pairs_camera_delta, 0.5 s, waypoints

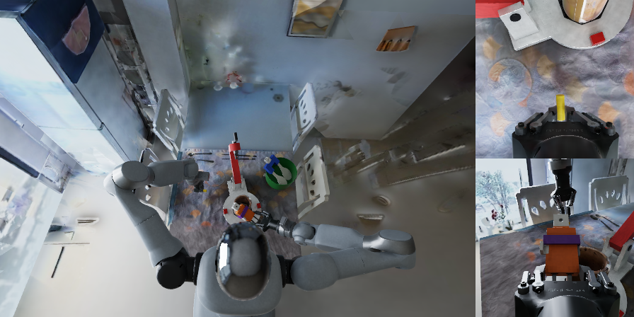R 64 302 1267, -78 -12 61, 48 -75 45, 54. L -202 184 1416, 12 45 89, -12 89 -44, 13. Camera 1425, 2 -50 -87

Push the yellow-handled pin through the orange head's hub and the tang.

R: position x=-21 y=-66 z=+16 rotation rx=+0.0 ry=+6.8 rz=+19.4 grip=-40 | L: position x=+72 y=-84 z=-88 rotation rx=+10.6 ry=+28.4 rz=-12.3 grip=-13
